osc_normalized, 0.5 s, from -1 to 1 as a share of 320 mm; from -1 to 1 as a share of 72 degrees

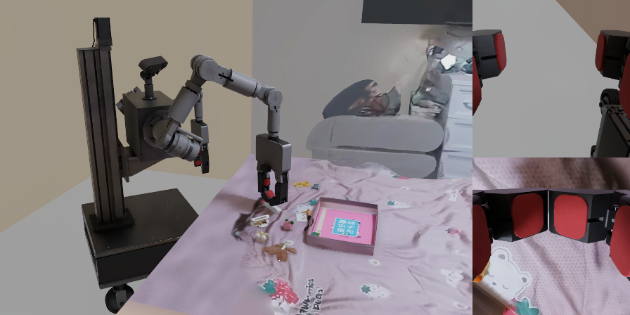R 429 -536 23, 0 0 -100, -14 99 0, 1. L 465 425 -160, 2 -1 -100, -3 -100 1, 106. Base. Head -52 38. Camera -403 -2050 859, 38 86 -34, 91 -41 0

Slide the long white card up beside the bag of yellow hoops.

[0.002, 0.000, -0.064, 0.000, 0.000, 0.000, 1.00, 0.000, 0.000, 0.000, 0.000, 0.000, 0.000, -1.00, 0.000, 0.000, 0.000, 0.000, 0.000]
